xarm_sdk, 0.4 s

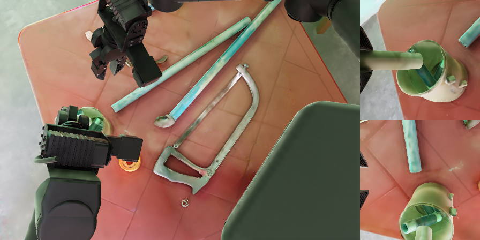R 513 -51 178, 22 26 -94, 24 92 31, 28. L 483 100 200, 59 -2 -81, -43 84 -33, 26. Camera 169 61 836, 18 -21 -96, -75 -66 0
right.set_servo_cartesian([513.3, -50.6, 177.8, 161.7, 8.0, 163.0])
right.set_gripper_position(222)
left.set_servo_cartesian([483.2, 99.8, 200.3, -157.7, 29.5, -141.7])
left.set_gripper_position(202)

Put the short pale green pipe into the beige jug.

right.set_servo_cartesian([514.0, -50.8, 178.4, 161.7, 8.0, 163.0])
left.set_servo_cartesian([468.4, 81.4, 160.9, -158.9, 33.7, -145.1])
left.set_gripper_position(152)
